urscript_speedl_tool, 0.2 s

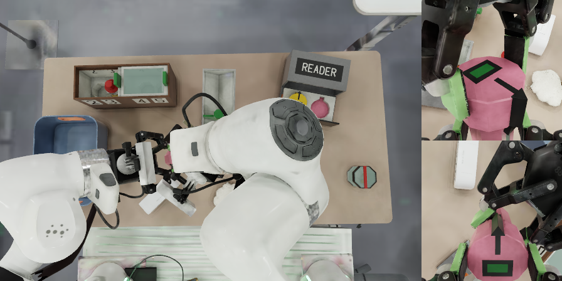R -70 560 10, -46 88 -7, -72 -33 61, 60. L -90 602 7, 76 63 14, 18 0 -98, 49. Camera 845, -1 100 8, 100 1 0

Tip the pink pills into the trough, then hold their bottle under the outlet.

speedl(in_tool([0.000, 0.000, 0.000, -0.02, 0.03, -0.03]), a=5) # right
rq_move(193) # right
speedl(in_tool([0.000, 0.000, 0.000, 0.00, 0.00, 0.00]), a=5) # left
rq_move(226) # left
